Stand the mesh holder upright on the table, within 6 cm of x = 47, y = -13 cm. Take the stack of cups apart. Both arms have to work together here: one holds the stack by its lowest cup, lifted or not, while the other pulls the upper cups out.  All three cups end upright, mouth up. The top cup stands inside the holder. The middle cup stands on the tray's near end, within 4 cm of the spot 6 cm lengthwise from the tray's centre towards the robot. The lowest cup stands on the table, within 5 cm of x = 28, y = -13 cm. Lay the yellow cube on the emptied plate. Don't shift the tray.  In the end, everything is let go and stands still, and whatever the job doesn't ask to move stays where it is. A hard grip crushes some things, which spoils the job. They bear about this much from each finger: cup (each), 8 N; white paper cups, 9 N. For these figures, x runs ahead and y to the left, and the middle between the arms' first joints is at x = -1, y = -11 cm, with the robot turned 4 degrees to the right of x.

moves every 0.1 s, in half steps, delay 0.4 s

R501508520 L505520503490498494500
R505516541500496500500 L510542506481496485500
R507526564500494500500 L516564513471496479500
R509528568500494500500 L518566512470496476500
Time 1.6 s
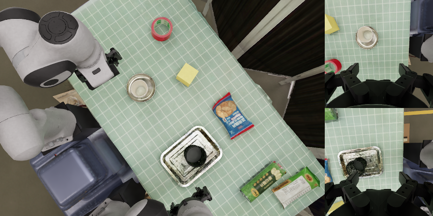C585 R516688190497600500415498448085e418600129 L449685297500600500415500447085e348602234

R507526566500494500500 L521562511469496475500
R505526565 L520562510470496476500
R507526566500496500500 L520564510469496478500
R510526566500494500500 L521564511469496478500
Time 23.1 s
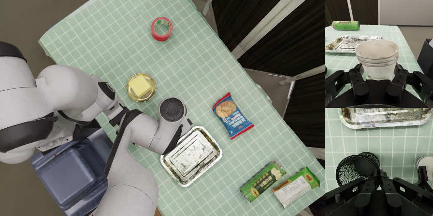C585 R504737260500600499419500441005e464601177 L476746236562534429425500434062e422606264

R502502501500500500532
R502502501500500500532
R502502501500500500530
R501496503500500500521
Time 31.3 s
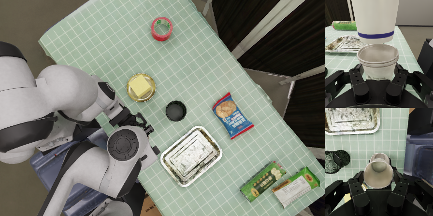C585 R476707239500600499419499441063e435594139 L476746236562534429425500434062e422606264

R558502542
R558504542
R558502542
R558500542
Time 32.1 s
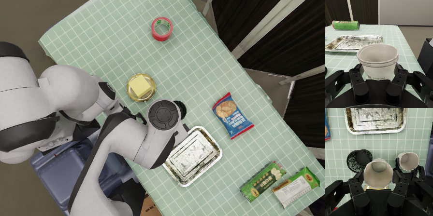C585 R499707256499600500419499441063e450594159 L476746236562534429425500434062e423607264

R529552521
R512566510
R503570499
R503560499
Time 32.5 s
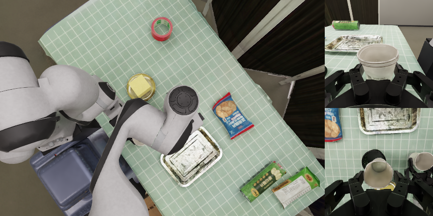C585 R510709264499600499419499441063e458597168 L476746236562534429425500434062e423607264

R504538500
R504530500
R503528499
R502530501
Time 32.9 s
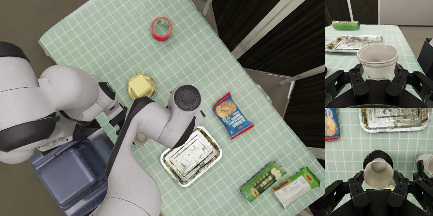C585 R512721265499600499420499441063e463600174 L476746236562534429425500434062e423607264

R502526501
R503518499
R503518499
R503514499
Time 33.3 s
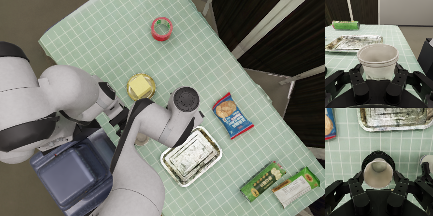C585 R512727266499600499420499441063e466601177 L476746236562534429425500434062e423607264

R502514501
R503514499
R503520499
R503516499
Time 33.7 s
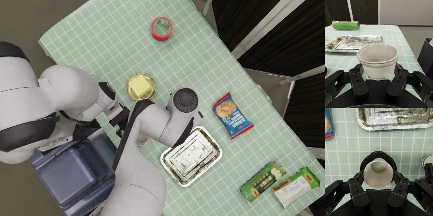C585 R512730266499600499420499441063e467602179 L476746236562534429425500434062e423607264

R502508501
hold
R503502499501502498522
R503502499501502498522
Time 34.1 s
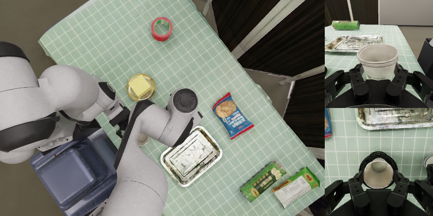C585 R512733266499600499420499441063e468603180 L476746236562534429425500434062e423607264

R501502498501500498519
R501502498499500497510
hold
hold
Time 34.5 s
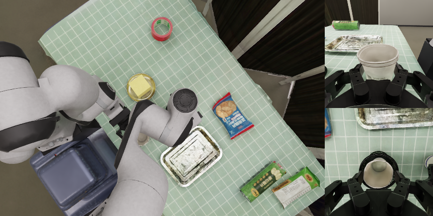C585 R512733266499600500419499441070e468603180 L476746236562534429425500434062e423607264

hold
hold
R490484494
R482470488
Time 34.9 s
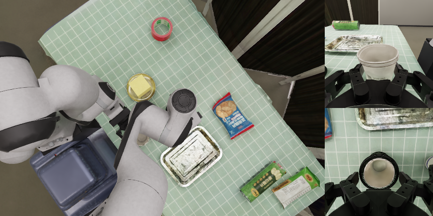C585 R513733266500600499419500441085e467603180 L476746236562534429425500434062e423607264

R459474471
R447492461
R439508454
R443506459
R443500459
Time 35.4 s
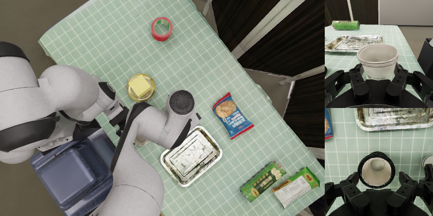C585 R510730264501600500419500441085e465601177 L476746236562534429425500434062e423607264

R443502459
R443502459
R443502459
R444504462
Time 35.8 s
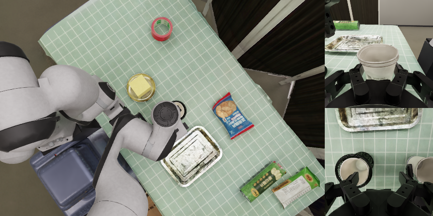C585 R499730255501600499419500441085e458597170 L476746236562534429425500434062e423607264

R451506466
R469506478
R478506483
R478506486
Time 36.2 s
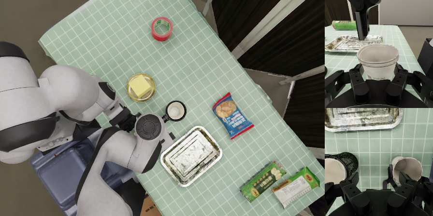C585 R487731247501600499419500441085e452595163 L476746236562534429425500434062e423607264

R477504488
R482502488
R488502490
R485504490
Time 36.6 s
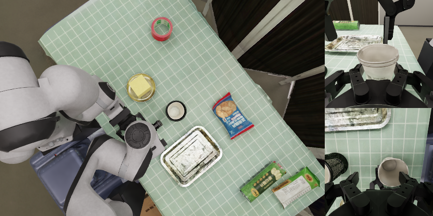C585 R481732242501600499419500441085e448594159 L476746236562534429425500434062e423607264

R491502496
R491500496
R492502495
R487504491
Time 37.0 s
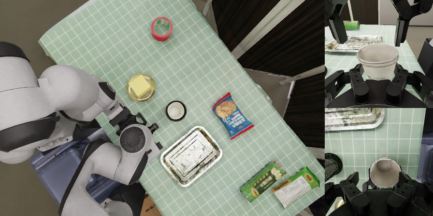C585 R477733239501600499419500441085e446594157 L476746236562534429425500434062e423607264

R489502495
R494500498
hold
hold
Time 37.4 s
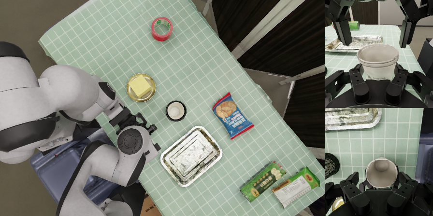C585 R476734238501600499419500441085e446594156 L476746236562534429425500434062e423607264

hold
R498506499499500502500
R498514499498500503500
R498514499
R501506503
R502500504502500501478
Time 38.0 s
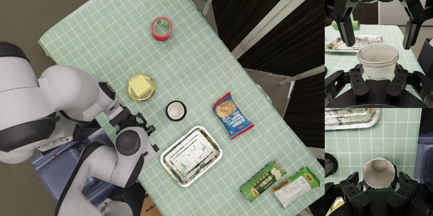C585 R475734237501600500419500441085e445593156 L476746236562534429425500434062e423607264

R502500501499500502478
R501500498499498502481
R500500500500498500491
hold
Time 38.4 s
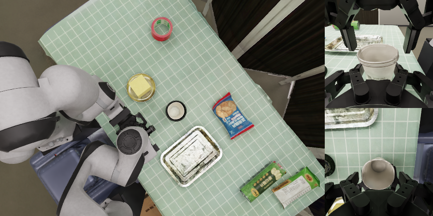C585 R474736237499600499419499441084e446594158 L476746236562534429425500434062e423607264

hold
hold
hold
hold
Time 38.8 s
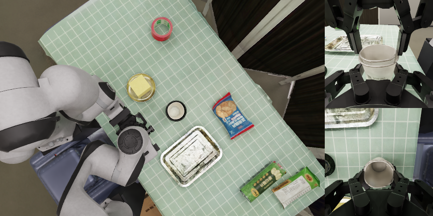C585 R474736237499600499419498441063e446594158 L476746236562534429425500434062e423607264

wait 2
R500496500
R500492500
R500484500
R500478500
R502452501
R502432501
R500408500
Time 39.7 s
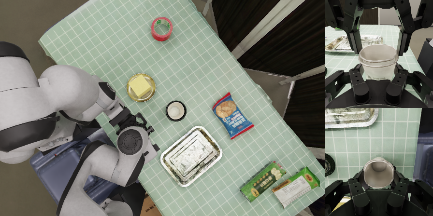C585 R474735237499600499419498441064e446594156 L476746236562534429425500434062e423607264

R498406499501500498500
R498426499
R500448500
R500480500
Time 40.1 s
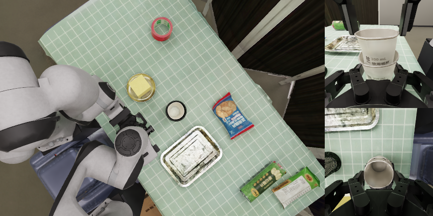C585 R475725237499600499419499441064e441593149 L476746236562534429425500434062e423607264

R502492501
hold
hold
hold
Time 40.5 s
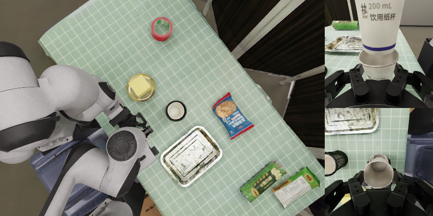C585 R474711237500600499419500441064e435594139 L476746236562534429425500434062e423607264

hold
R518498488 L500500500500500500523
R536500473 L500500500500500500523
R555502459 L500500500500500500520
R558502459 L500500500500500500511
R558506461
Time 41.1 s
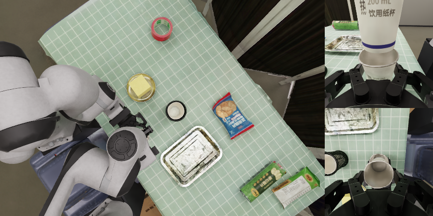C585 R475711237500600499419500441064e435594138 L476746236562534429425500434064e423607264

R559510460
R558518459 L486492515
R555522462 L472484529
R554528464 L459474545
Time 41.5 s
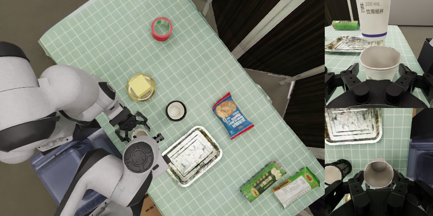C585 R485711230500600500419499441064e435595136 L476746236562534429425500434085e423607264

R556530465 L459468549
R550530466 L463456543
R546526470 L467444536
R536520478 L474448526
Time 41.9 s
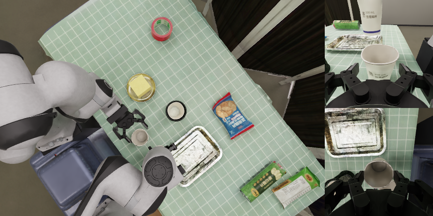C585 R496715221500600500419500441064e436594137 L472745240562535429425500434085e420605265

R541522474 L480454520
R548526469 L482458517
R554532464 L491470511
R547532471 L494488506
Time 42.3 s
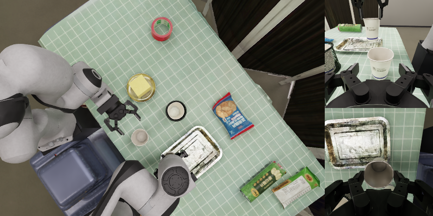C585 R506720215500600500419500441064e440594140 L465736248562534429425500434085e407599267

R530520483 L497504498
R518522490 L501504498
R514524493
R512526493
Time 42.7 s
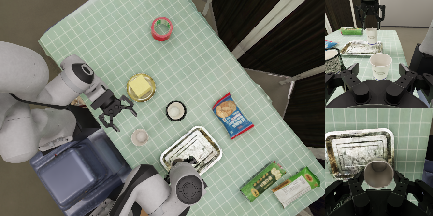C585 R515726208500600500419500441064e445593144 L463729251562534430425500434085e393595266

R508522495
R504516498
R504518498
R506512499
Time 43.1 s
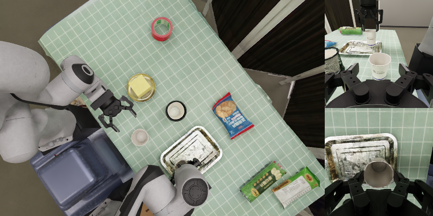C585 R518730206500600500419500441064e449593148 L463729251562534429425500434085e394595266

R504510500
R502512501
R502518501
R502514501
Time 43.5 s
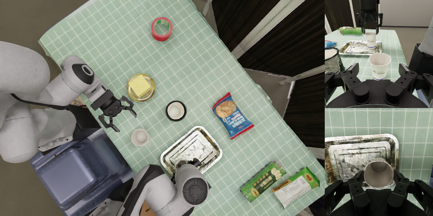C585 R519734206500600500419500441064e452593150 L463729251562534429425500434085e394595266

R502506501
hold
R500500500500500500521
R500500500500500500521
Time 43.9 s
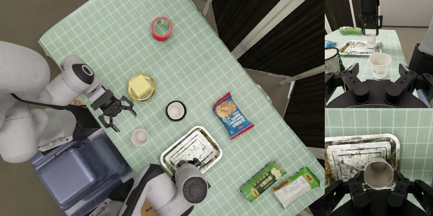C585 R519736206500600499419500441064e454594152 L463729251562534429425500434085e394595266

R500500500500500500519
R500500500500500500510
hold
hold
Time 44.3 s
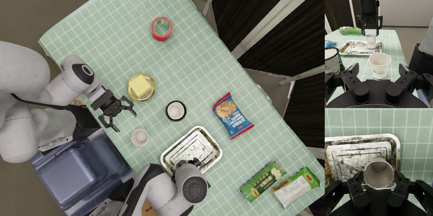C585 R519736206500600499419500441071e454594152 L463729251562534429425500434085e394595266

hold
R500482500
R500464500
R500434500
R500418500
R499430497
